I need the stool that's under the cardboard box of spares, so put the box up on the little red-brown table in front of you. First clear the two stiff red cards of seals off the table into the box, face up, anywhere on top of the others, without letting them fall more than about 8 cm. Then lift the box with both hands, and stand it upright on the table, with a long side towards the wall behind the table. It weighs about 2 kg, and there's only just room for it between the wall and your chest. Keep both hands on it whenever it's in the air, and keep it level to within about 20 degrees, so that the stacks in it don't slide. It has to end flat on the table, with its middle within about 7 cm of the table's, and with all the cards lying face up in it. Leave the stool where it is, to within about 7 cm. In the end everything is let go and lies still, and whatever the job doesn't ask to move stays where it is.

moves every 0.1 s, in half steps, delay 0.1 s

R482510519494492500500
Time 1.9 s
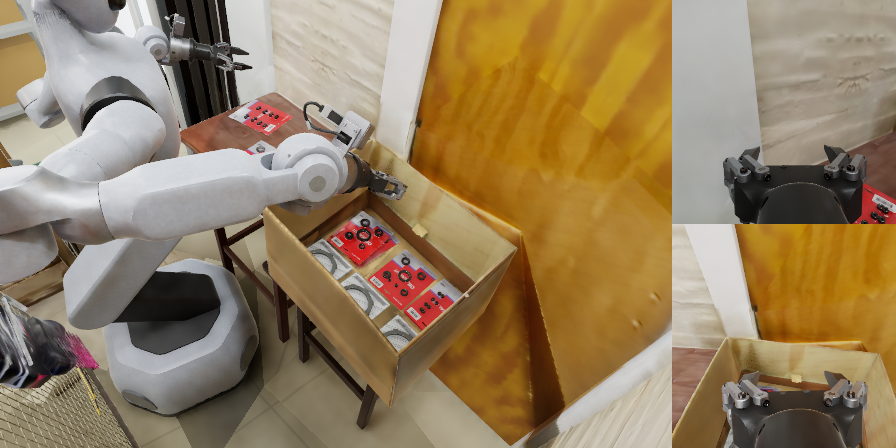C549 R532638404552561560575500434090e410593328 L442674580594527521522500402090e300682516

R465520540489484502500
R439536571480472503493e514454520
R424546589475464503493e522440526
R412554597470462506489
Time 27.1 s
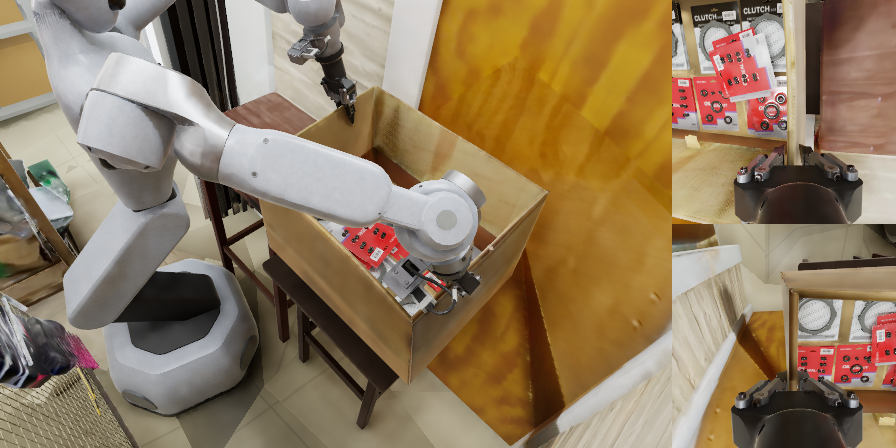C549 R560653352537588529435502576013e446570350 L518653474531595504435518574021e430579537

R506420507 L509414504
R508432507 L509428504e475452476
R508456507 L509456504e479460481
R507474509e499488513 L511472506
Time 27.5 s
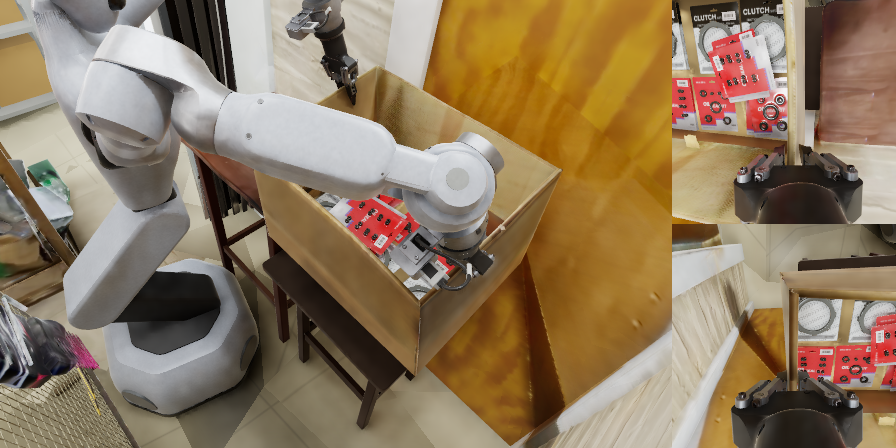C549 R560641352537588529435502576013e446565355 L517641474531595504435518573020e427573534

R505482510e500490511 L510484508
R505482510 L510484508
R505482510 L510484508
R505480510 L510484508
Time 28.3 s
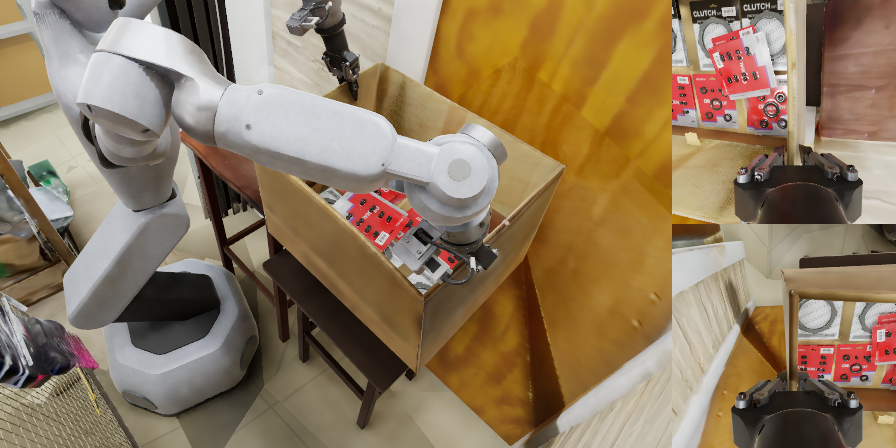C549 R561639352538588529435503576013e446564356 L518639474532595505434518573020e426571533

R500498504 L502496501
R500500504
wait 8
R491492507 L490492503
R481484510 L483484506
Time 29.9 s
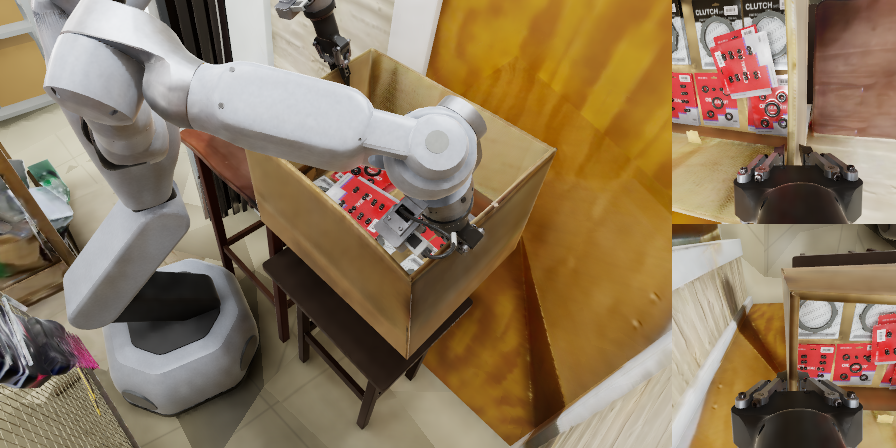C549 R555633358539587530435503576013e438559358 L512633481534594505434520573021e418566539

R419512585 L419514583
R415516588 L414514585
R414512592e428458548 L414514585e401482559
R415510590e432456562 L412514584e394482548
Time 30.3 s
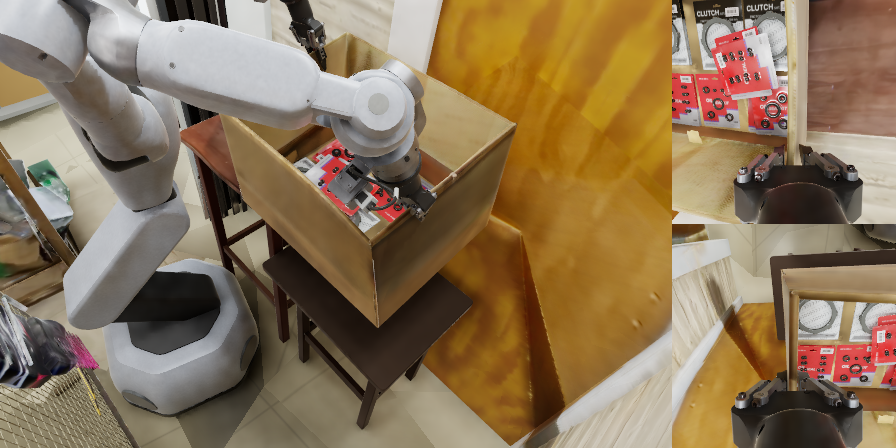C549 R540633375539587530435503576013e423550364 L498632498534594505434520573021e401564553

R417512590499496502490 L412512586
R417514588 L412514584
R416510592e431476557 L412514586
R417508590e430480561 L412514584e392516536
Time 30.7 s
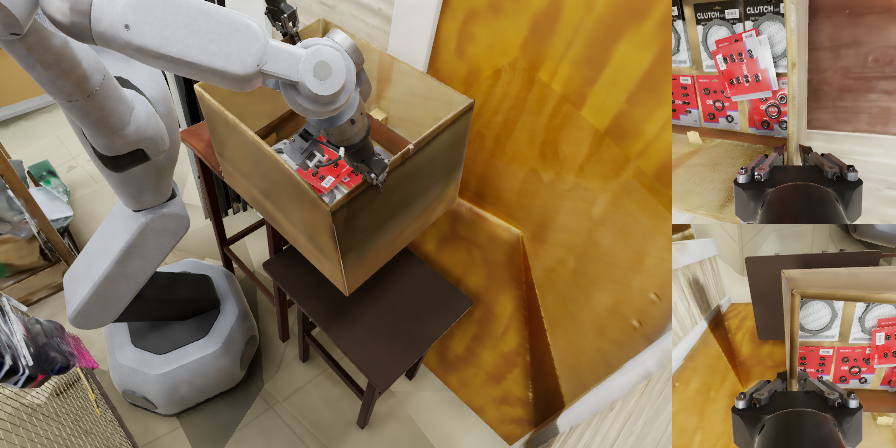C549 R524633394539587531434503575013e409543375 L482632516534594505434520573021e380564565

R421510584 L415516579e395514524
R425510579 L419514574
R431508574 L425516568498498506490
R435508570 L430516566
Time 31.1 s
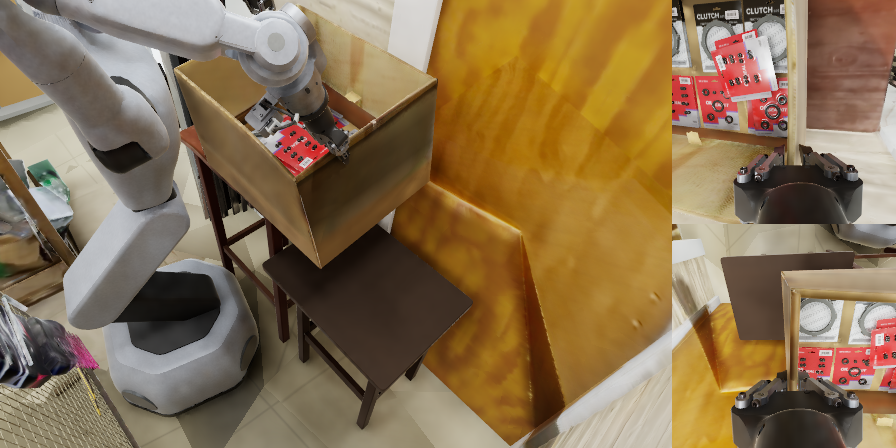C549 R511633410538587531434503575013e396541385 L468632532535594506435520573021e361569571

R442506563e451514494 L436516557e424528508
R446506559e458518482 L440514552e425522500
R452504554 L443514549
R454504553 L446516546
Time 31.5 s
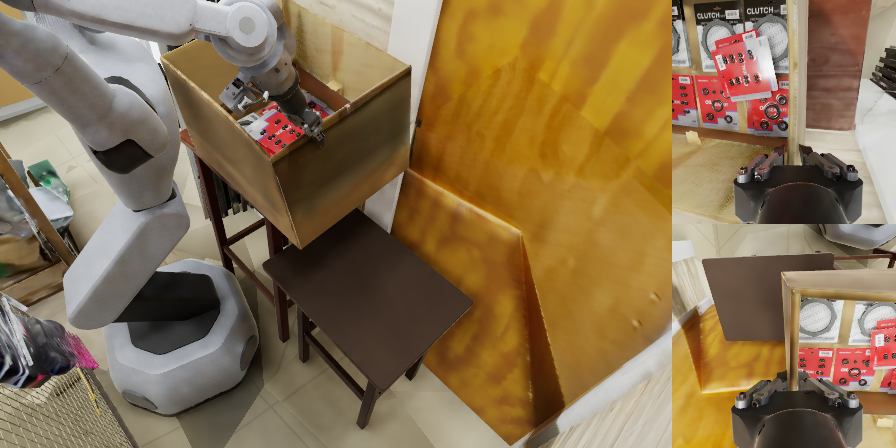C549 R497634425538587530434503575013e384543387 L455632548534594506434519572021e345577575

R456506548e469514491 L448516542e448534502
R456504548e475516476 L450514541e448528497
R456502549 L450512543
R458502548 L450514543
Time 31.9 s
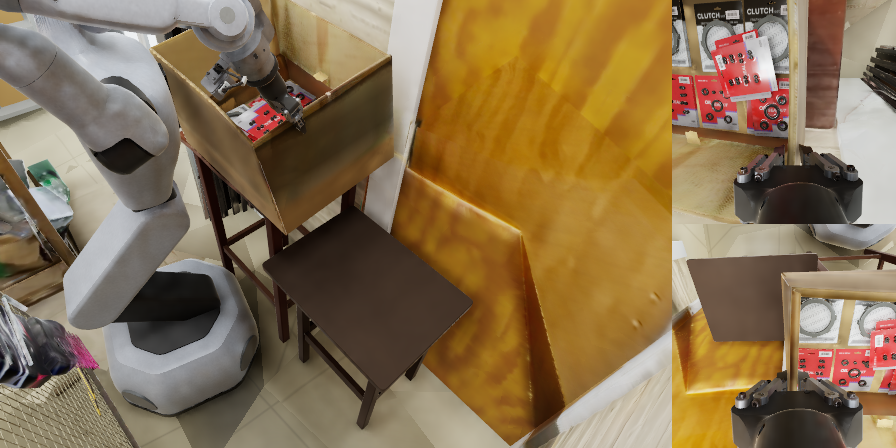C549 R488634436538587530434502575013e377546387 L445633559534594507434519572020e334585576

R461504545e481512488 L451514539
R462504543e490512475 L454516538e449510481
R469510537 L461522530
R477518528 L468530522
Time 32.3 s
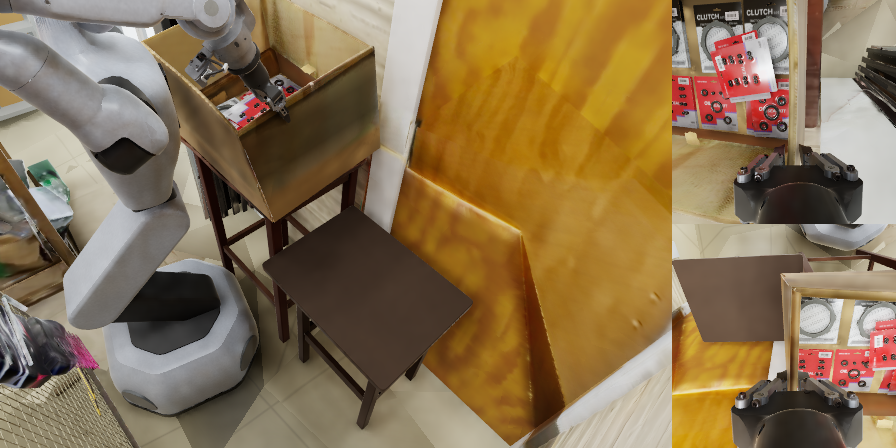C549 R479636447538588530434502575013e373548388 L437634569534594507434519573020e326593575

R488524515e517498479 L479536509
R495526509e533496457 L484538503
R503524503 L493536497e485492488
R509522499 L498534493e487474482
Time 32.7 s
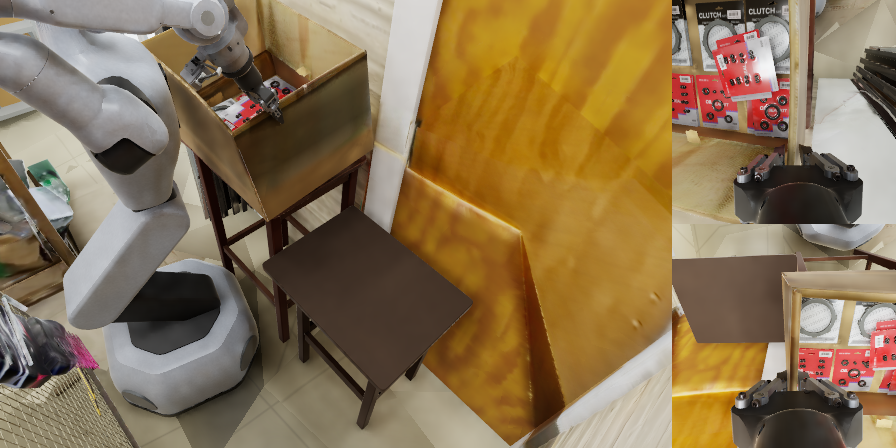C549 R476640451538587530434503575013e374548385 L434638573534594506433519572020e322597575

R515516501e549490465 L500530494
R516516502e561492452 L504530495
R516518502 L506532496e503466486
R517518500 L505532493e502460484
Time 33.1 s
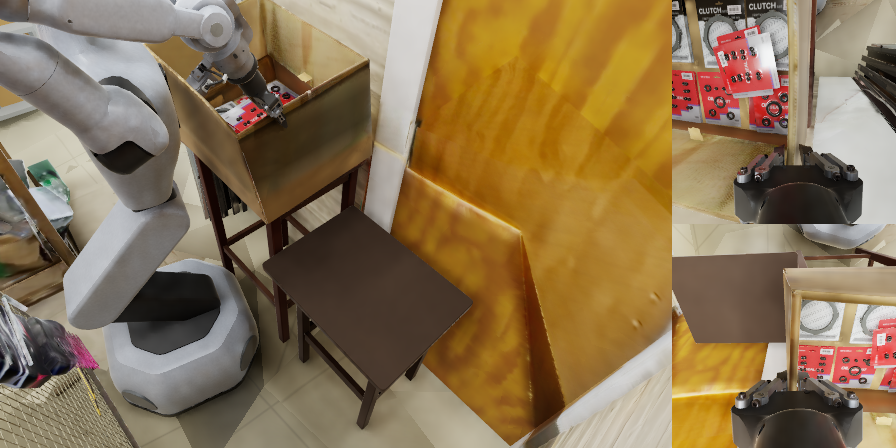C549 R478643451538587530434503575013e381546381 L436641574535594506434520572021e321595574

R516516502e553494473 L502532494
R515518499e558496464 L502532494
R511510500 L498526493498500506490
R506506496 L493520489e502486494
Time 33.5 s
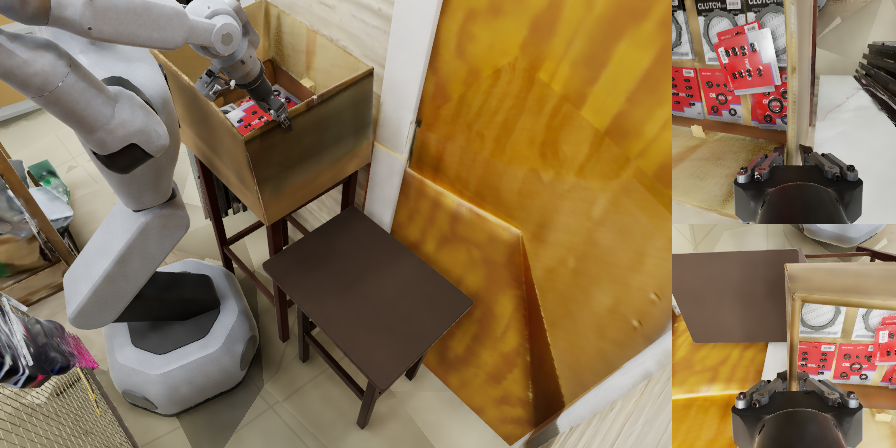C549 R481646453538587531434503575013e390545378 L438644575535594507434519572021e322590572

R503504493 L492518488e500486494
R503504493 L492516488498502506490
R503504493 L492516488498502506490
R503504493 L492516488496502505490
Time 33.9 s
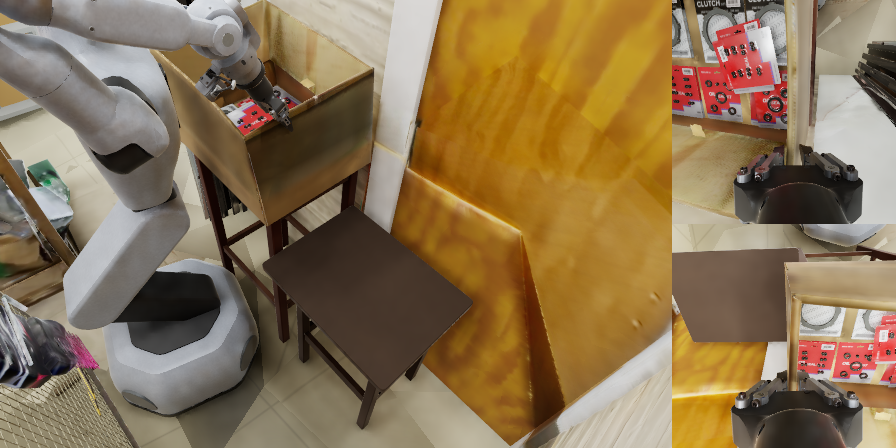C549 R481646453538587531434502575013e390545377 L439645575534594507433519572021e322588572

R502502494 L492514488
R501502496 L495512492
L497508492
L497508492
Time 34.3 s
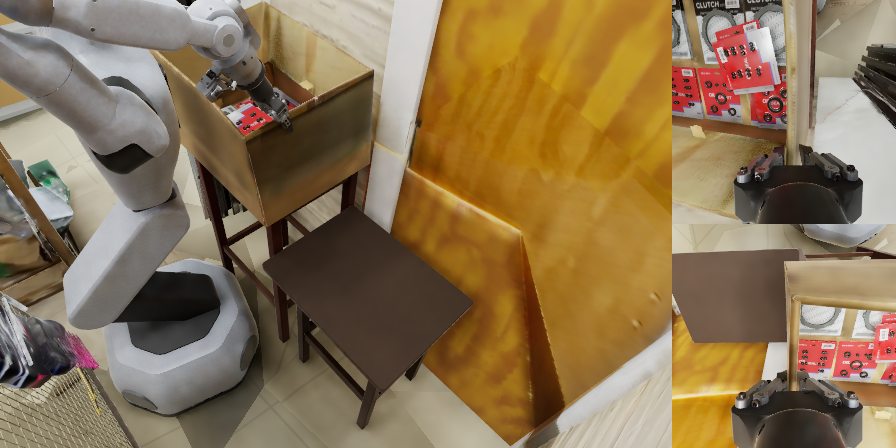C549 R481647452538587531434503575013e391545377 L438645574534594506433519572021e322588572

L497508492
L497508492
L496508494
L496508494
L498508493
L498508493
L498508495
L498508495
R503500499498500499530 L498508495499500502528
R503500499498500499530 L498508495499500502528
R501502498500500500524 L497506497499502502523
R498502499500500500507 L496502509502500501507
R496502499 L498502510
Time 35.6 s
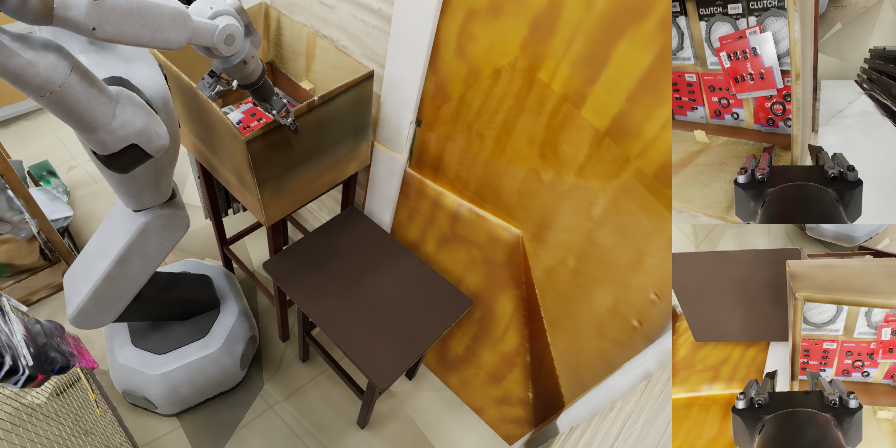C549 R482647452538587530434503575041e391544377 L438646572533594504434520573047e322588572

L498500506
hold
hold
R503480503503500499507 L505476508506500496505
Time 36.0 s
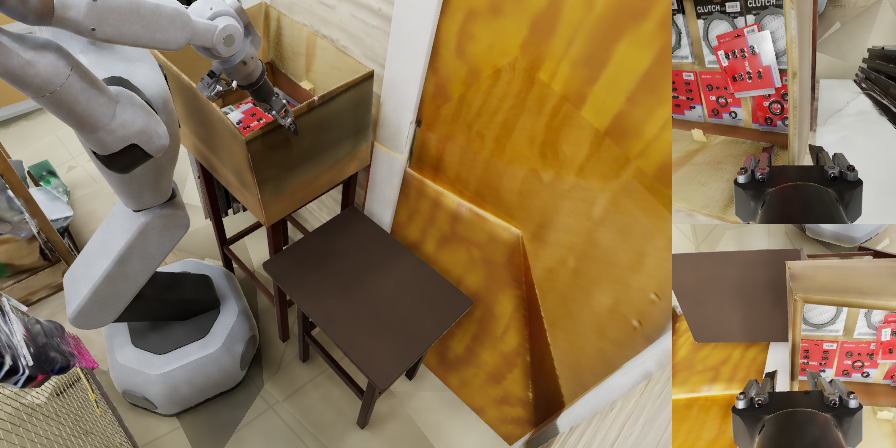C549 R481647452538587530434503575041e391545377 L438646573533594505434519573048e322588572

R511458506504500495507 L513452518510500491505
R524426511508500490517e491520462 L521416529515500484512
R525410512510500491513e494524455 L525398535518500481510
R524418511510500491515 L521408529515500482511
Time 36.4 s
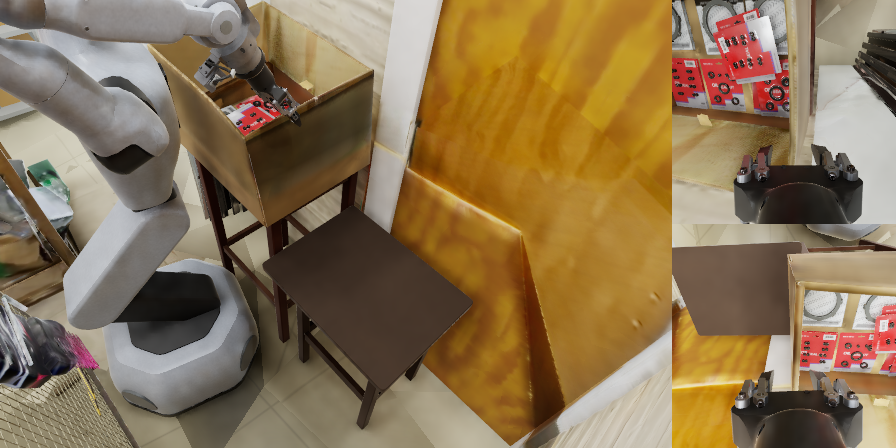C549 R483638453541585532434503575054e389547373 L440636577540591512435519574058e321587571

R521436508507500492508 L516430521512500485506
R511466504504500495505 L510464508505500491500e501504503
R507486505 L504488501
R502496501
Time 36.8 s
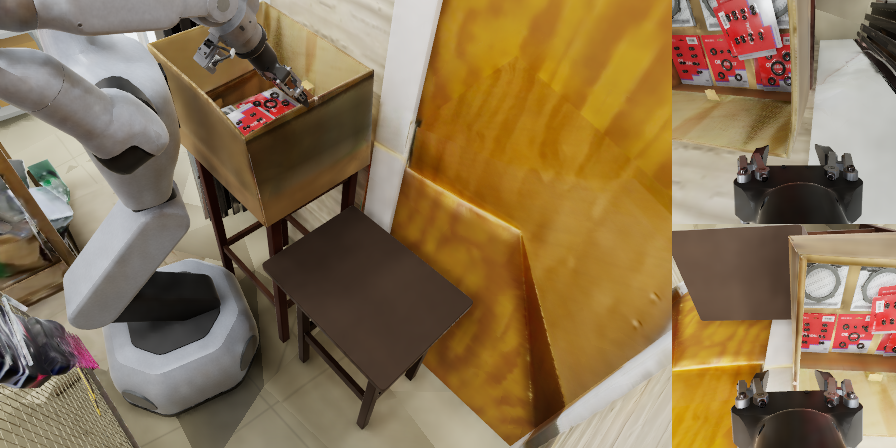C549 R486628454544582536434503575065e387549370 L443624581547586518436519575066e321588571

hold
hold
hold
hold
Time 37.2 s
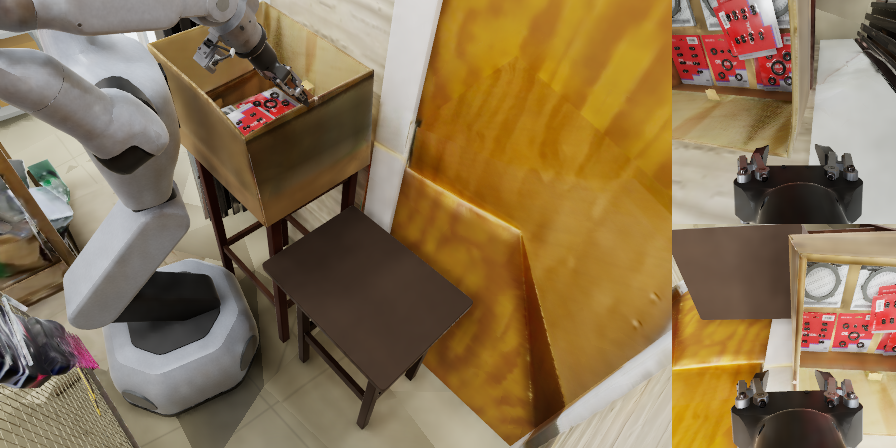C549 R486627454544582536434503575065e387549370 L443624581547586518437519575066e321588570

hold
hold
hold
hold
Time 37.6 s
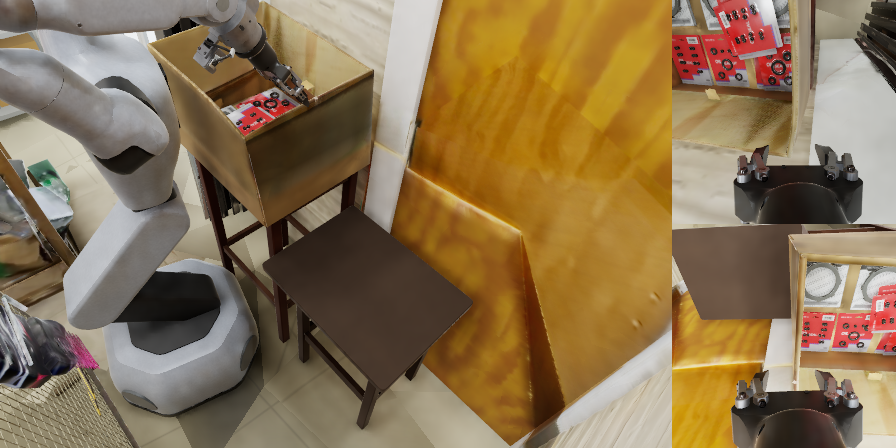C549 R486627454544582536434503575065e387549369 L443624581547586518437519575066e321588570

hold
hold
hold
hold
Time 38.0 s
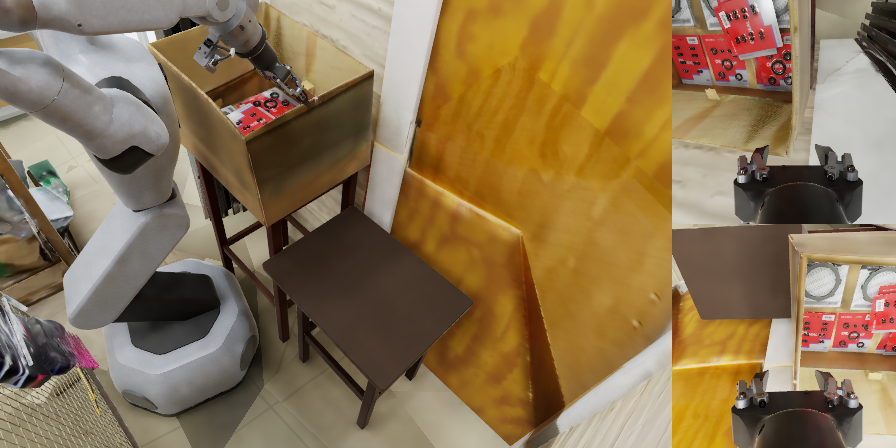C549 R486627454545582536434503575065e387549369 L443624581547586518437519575066e321588570

done
